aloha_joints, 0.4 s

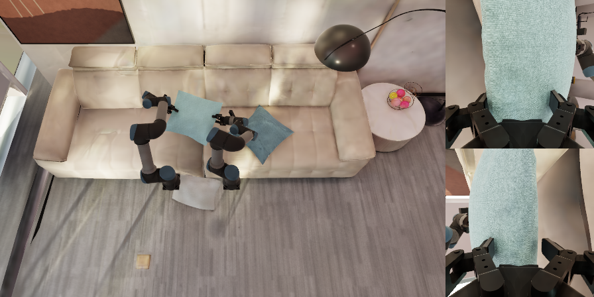R joints -209 -85 130 -110 -21 -27, 499 -111 613, 32 89 -32, -10 -31 -95, 63. L joints -176 -65 88 -80 -144 40, 547 219 644, -28 -82 -50, -18 -46 87, 72. Camera -914 -184 2895, 44 0 -90, 0 -100 0
[-3.079, -1.131, 1.540, -1.401, -2.506, 0.703, 0.85, -3.647, -1.478, 2.268, -1.922, -0.365, -0.473, 0.74]

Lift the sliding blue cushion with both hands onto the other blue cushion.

[-3.367, -1.163, 1.552, -1.559, -2.568, 0.477, 0.62, -4.052, -1.601, 2.184, -1.247, -0.525, -0.988, 0.61]
